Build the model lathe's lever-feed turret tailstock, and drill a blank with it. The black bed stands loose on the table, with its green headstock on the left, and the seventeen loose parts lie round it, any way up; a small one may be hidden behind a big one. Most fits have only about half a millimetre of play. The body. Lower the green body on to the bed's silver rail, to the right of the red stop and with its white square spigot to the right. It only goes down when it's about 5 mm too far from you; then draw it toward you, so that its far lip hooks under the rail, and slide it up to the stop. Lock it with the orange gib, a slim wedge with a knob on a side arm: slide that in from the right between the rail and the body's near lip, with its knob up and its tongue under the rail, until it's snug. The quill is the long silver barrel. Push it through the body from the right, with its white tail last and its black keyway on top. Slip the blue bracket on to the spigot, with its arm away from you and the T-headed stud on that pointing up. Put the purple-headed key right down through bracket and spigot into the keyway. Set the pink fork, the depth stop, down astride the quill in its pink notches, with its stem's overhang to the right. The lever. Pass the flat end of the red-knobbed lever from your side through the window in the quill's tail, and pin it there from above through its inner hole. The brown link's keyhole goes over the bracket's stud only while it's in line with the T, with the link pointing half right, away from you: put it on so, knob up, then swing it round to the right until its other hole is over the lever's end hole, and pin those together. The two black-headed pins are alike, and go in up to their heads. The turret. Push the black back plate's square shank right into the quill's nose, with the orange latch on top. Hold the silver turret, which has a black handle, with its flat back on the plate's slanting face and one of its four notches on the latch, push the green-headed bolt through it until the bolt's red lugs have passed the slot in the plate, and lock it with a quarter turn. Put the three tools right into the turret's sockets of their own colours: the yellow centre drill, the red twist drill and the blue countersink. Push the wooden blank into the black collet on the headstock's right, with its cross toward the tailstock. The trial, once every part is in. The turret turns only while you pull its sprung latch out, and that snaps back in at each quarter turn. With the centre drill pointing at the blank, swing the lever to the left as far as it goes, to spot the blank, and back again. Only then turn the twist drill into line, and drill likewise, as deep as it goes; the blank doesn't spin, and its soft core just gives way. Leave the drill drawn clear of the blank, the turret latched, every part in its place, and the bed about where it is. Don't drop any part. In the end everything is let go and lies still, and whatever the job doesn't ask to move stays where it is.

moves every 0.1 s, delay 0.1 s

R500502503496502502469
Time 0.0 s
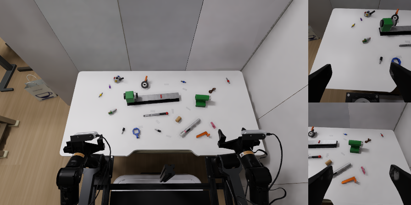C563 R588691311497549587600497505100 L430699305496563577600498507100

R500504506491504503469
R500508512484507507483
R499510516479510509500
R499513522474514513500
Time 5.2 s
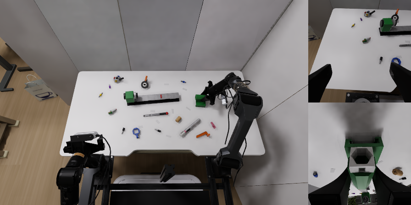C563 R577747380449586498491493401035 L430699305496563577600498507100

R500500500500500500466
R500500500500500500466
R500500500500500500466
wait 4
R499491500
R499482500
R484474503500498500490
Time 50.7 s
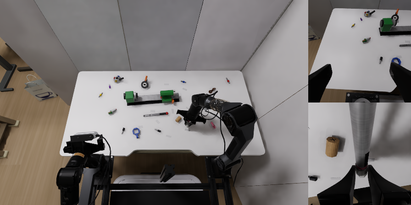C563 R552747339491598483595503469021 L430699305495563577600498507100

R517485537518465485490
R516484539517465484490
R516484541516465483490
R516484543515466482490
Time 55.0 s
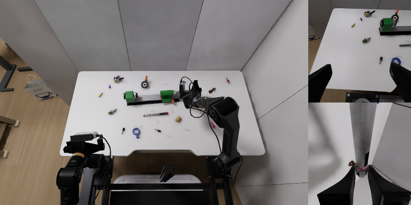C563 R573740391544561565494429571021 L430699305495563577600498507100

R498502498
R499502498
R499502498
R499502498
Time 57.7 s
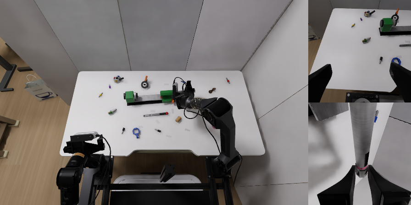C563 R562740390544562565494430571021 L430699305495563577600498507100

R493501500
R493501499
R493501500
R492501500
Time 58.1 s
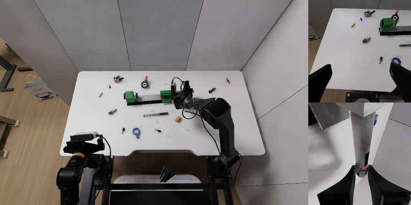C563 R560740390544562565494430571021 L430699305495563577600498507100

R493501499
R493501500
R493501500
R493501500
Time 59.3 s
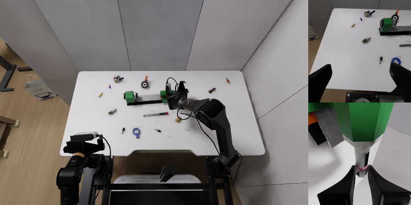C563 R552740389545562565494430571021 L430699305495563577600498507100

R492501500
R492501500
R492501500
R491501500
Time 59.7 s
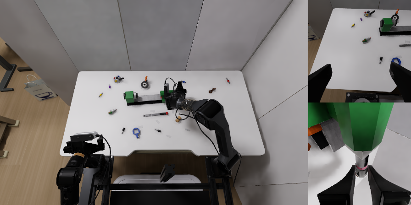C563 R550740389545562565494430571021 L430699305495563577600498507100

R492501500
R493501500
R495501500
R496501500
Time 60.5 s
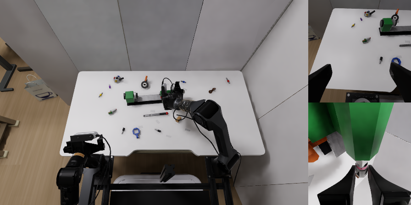C563 R546740389544562565494430571021 L430699305495563577600498507100

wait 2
R500501501500501500515
R500501501500501500515
R500501500500500500512
R501502499
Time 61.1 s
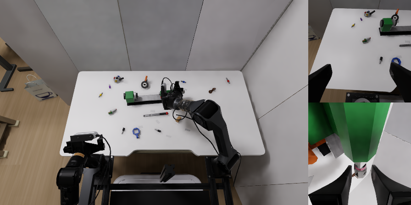C563 R546740389545561565495429570034 L430699305495563577600498507100

R502502499
R501502499
R501502499
R501502499
R501501499
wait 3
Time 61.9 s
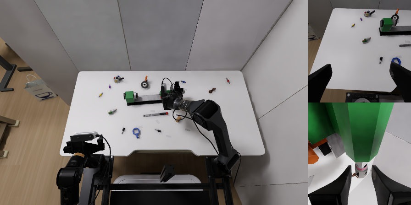C563 R546740389545562565494430571034 L430699305495563577600498507100

R496494494 L505505502499502496477
R492488488 L510509505498504492477
R495479476498503503500 L518517509492505487486
R501471466497507507500 L524522512488506483500
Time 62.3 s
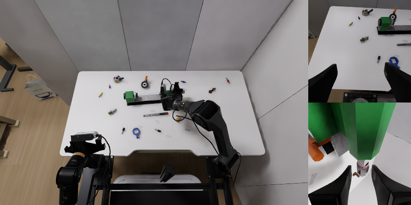C563 R545739387545562564494430571034 L431701305500565576600494505080

R518466455494514514500 L530527515478503484500
R531464447491519520500 L533529515470499485500
R540464443491523526500 L533530516466493490500
R543465443492525529500 L534531515466490493500
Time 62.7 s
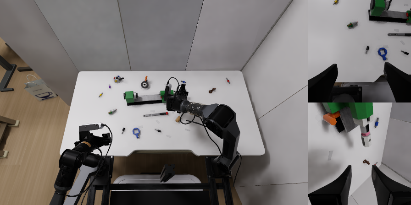C563 R548729374543571556512434574034 L439708309513579560598480505080

R543468445495526531500 L535531516468484497500
R540469446497526532500 L534530519470480501500
R536471450500525533500 L538533521474474502500
R533472453503525533500 L541536522478470503500
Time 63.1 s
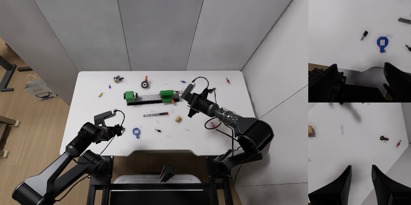C563 R566716353529588537559453565034 L451721314509597522593484532079

R530473457507525532500 L543538522483466502500
R528474460511525531500 L544539523487464501500
R526475464515526529500 L540536520492466500500
R524475467518526527500 L536532518495469500500
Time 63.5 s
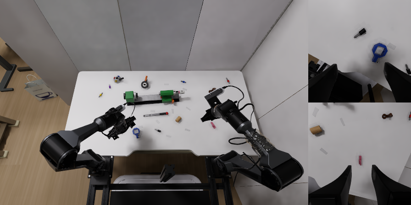C563 R577708339511592536586473543034 L462733321501600504578497562079

R520477473518524522500 L529525513497475500500
R516480478518521518500 L523520510498479499500
R512483485516517513500 L516514506498485499500
R509487489514513509500 L512510504499490499500
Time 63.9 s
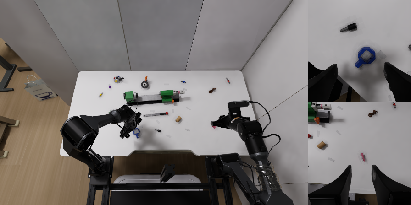C563 R586700327500584554600495507034 L472743327500600500554500584079

R506489495511509506500 L508505502499495500500
R504491498509506503500 L505502500
R501492501506503502500 L503501499
R500493503505501501500 L502501498
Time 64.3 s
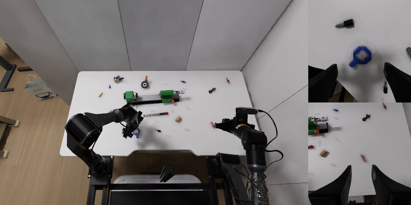C563 R589698324501579561600502496034 L474744328501600500548500587079

R500494504504500500500 L501501498
R500495504503499500500 L501501498
R500495504503499500500 L501501499
R499495503503499500500
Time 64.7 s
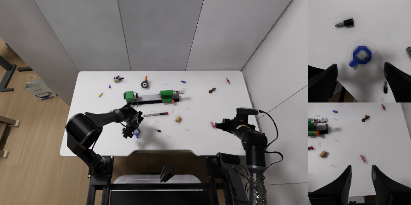C563 R589698324501579562600502495034 L474744328500600500548500587079

R499496503
R500496502
R500497502
R500498501
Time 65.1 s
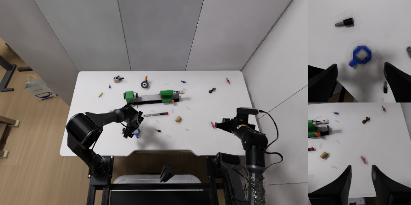C563 R589697324501578563600502496034 L475744328500600500548500588079

R501498501
hold
hold
hold
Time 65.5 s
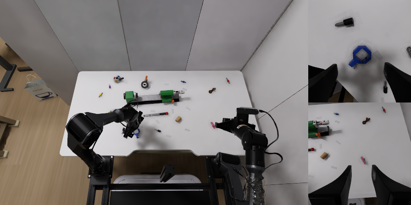C563 R589697325501577563600502496034 L475744328501600500548500588079

hold
hold
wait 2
L501504500500500500478
L501508501500500500478
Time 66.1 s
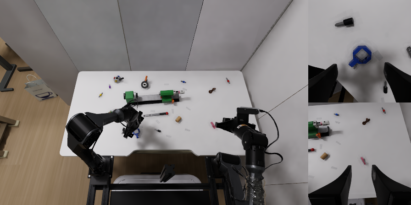C563 R589696325501577564600502496034 L475744328500600499548500588075

L502515501501501500488
L502519502
L500523500
L498524499
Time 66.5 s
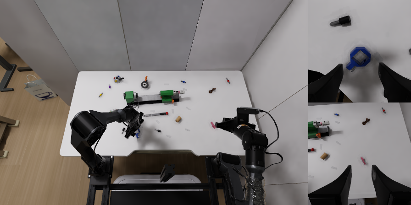C563 R589696325501577564600502496034 L476749329501600500548500588060

L497521498
L497518499
L497513499
L497509499
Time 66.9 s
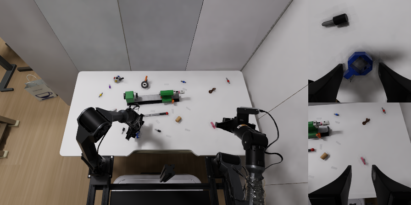C563 R589696325501577564600502496034 L476755329501600500548500588060

L497505498
L496503498
L496502497
L496502497
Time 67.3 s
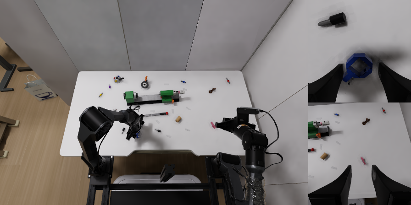C563 R589696325501577564600502496034 L476757329501600500548499588060

L496502498
L497501498
L498501499
hold
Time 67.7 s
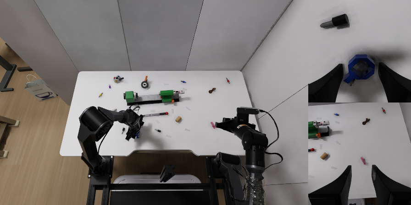C563 R589696325501577564600502496034 L476757329501600500548500587060

hold
hold
L500500500500500500460
L500500500500500500460
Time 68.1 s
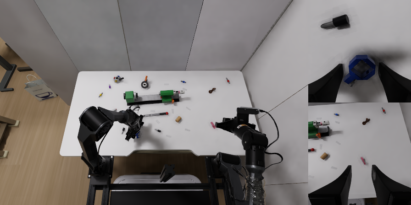C563 R589696325501577564600502496034 L475757328500600500549500587054

L500500500500500500460
L500500500500500500460
L500500500500500500460
L500500500500500500460
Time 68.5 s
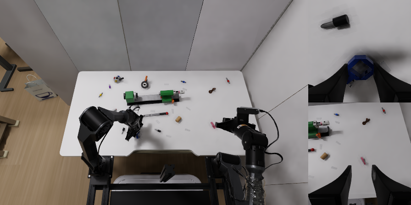C563 R589696325501577564600502496034 L475757328500600500549500587042

hold
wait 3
R495500503499502504540 L500491500
R490500506498503508540 L500483500
R483501511495506516527 L510471508500505494490
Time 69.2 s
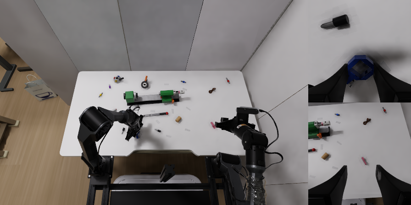C563 R588696325499578563600505495059 L475757328500600500549500587042

R479501515493508520507 L520462515499509489490
R471500520489511526500 L533454524499517481490
R465499522487514531500 L540450529499521475490
R462500523484516533500 L542450529501525471490
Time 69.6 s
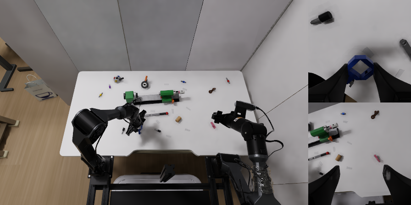C563 R581696330487582556595526485076 L482746334513599498558494581042

R460500523483517533500 L543451529504526470490
R460500523481517532500 L541454527507526470490
R460500523480518531500 L540456527510526470490
R460500522479518530500 L538460525512525470490
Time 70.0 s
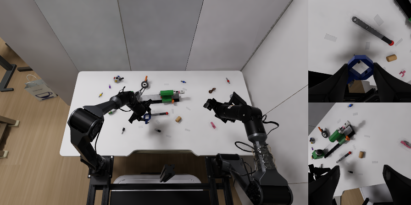C563 R568696339466583544575552460076 L494733344542590495572470562042

R460500522478518529500 L537461525514524470490
R459500522476519528500 L535461525517522471490
R459499521475519527500 L534461525520521471490
R459499521474519526500 L533461524522519471490
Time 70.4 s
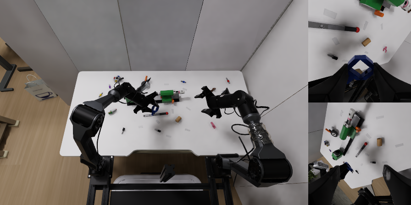C563 R557697346450580533550558435076 L504724351564577493572443539042

R459500521473518526500 L533461524524518471490
R458500521473518525500 L530464522523514473490
R458500521472517524500 L526466520522512476490
R461499519474516522500 L520471516518508480490
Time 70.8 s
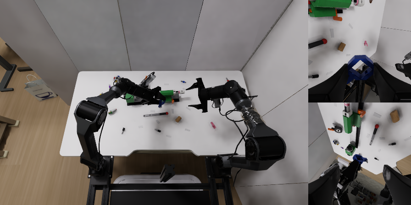C563 R543697356433571523514542411076 L515714360584555495555417506042

R465500517476514519500 L516474513515506484490
R469501513480510515500 L511479510511504488490
R472503510484508511500 L508481508509503490490
R478505505490505507500 L505485506506502493490
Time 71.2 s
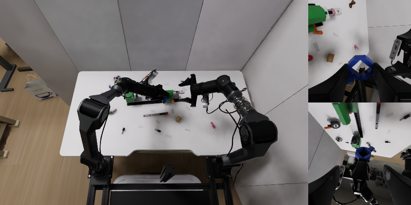C563 R533698362424562518493519402076 L520709363590543497543410490042

R483506502495502503500 L503487504504501494490
R490504501 L501488503502501496490
R494502499 L501489503502501496490
R496501499 L501489503502500496490
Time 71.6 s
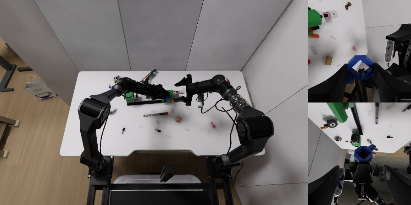C563 R528700363422560516490514401076 L521708364591541497541409487042

R496500498 L501489503502500497490
R496500498 L501491502501500497490
R496500498 L501493501
R497500499 L500495501
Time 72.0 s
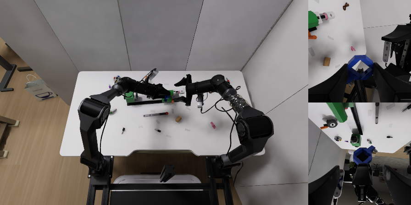C563 R528700363422560516490514401076 L521707364592539497539409486042

L500497501
hold
hold
hold
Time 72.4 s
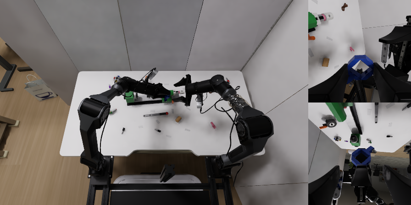C563 R527700363422560516490513401076 L521706364592538497538408486042

R497502500500500500478
R495504501499500500478
R490508502498500500489
R486510503
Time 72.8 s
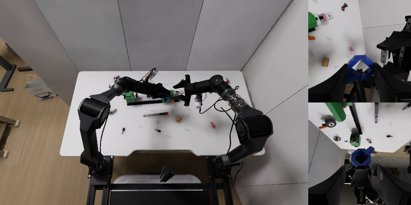C563 R526701363422560515490512401055 L521706364592538497538408486042

R484511504
R484511504499500499500
R487510504
R489508503
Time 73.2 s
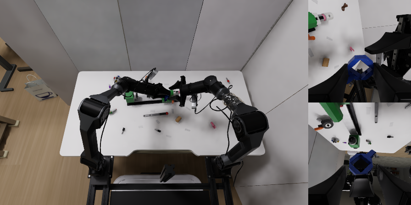C563 R521705364422561514490510401055 L521706364592538497538408486042

R493505502
R495503502
R497501501
hold
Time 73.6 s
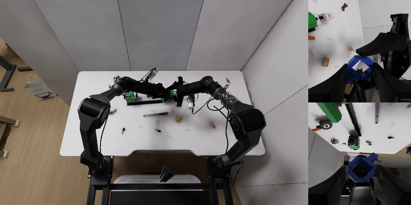C563 R518707365422561514490510401055 L521706364592538497538408486042

hold
hold
hold
R500500500501500500460
R500500500501500500460
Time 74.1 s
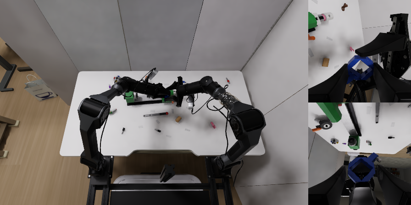C563 R518707365422561514490510401048 L521706364592538497538408486042

R500500500500500500460
R500500500500500500460
R500500500500500500460
hold
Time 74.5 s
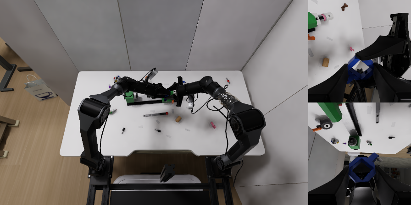C563 R518707365422561514490510401042 L521706364592538497538408486042

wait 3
L500500500500500500515
L500500500500500500515
L500500500500500500513
hold
hold
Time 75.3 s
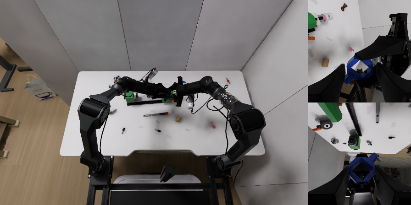C563 R518707365422561514490510401042 L521706364592538497538408486053

hold
R502501501503497498490 L491497500
R504502502506494495490 L482493500
R508504504512489490490 L467493493501500505500
R511507505516485486490 L456496484502501511500
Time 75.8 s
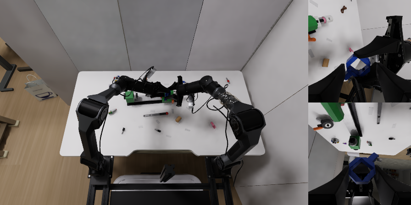C563 R518706365423562514492513401042 L519704365593537498537408486053

R515509506520480481490 L442499474503499519500
R516511507523476477490 L432501467505498525500
R518511508524473475490 L427502464507496528500
R519512508524472474490 L425504464509494529500
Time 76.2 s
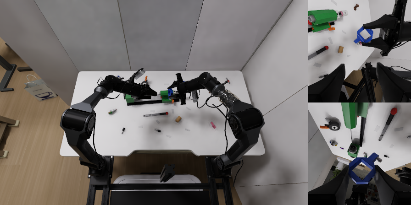C563 R522708368432572515513533406042 L502700359586551501551416483053

R519512508522472473490 L424505465511491530500
R519512508522471473490 L423505467513488530500
R520511509520471472490 L423504469516486531500
R521511509519470472490 L422503469517484530500
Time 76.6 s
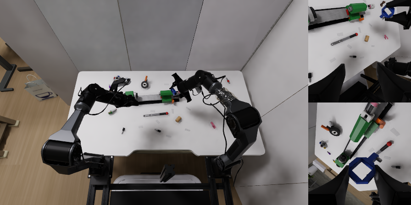C563 R527712371449584517551546427042 L478698345565574515576438478053

R521510510518470471490 L422502470519481530500
R522510510517470470490 L421501471520479529500
R521509512516470470490 L428501475519480526500
R522509512515470470490 L436500479518481522500
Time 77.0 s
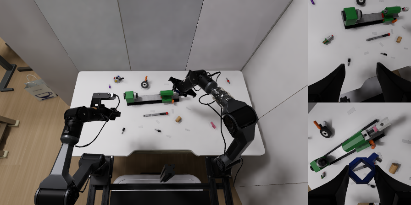C563 R534715374472593522586535463042 L450697332529585544596475486053

R522509512513470469490 L449500484514484518500
R522508513512469468490 L459499488512486514500
R521507513510469468490 L471500493508490510500
R521506513509470467490 L478500497506493507500
